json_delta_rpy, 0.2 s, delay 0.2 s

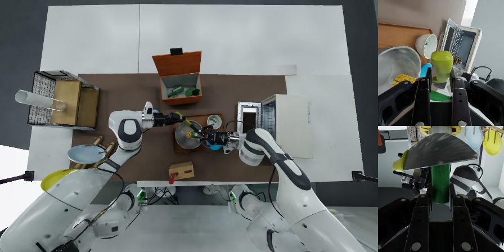R 449 -52 229, 14 99 -5, -99 14 2, 24. L 535 21 206, 8 -90 -44, 22 -41 88, 30. Camera 435 -17 874, 9 0 -100, 0 -100 0

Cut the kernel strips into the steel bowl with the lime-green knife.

{"right": {"position": {"x": 0.2, "y": -0.6, "z": 0.0}, "grip": 0.00}, "left": {"position": {"x": 0.4, "y": 0.8, "z": -5.6}, "grip": 0.00}}
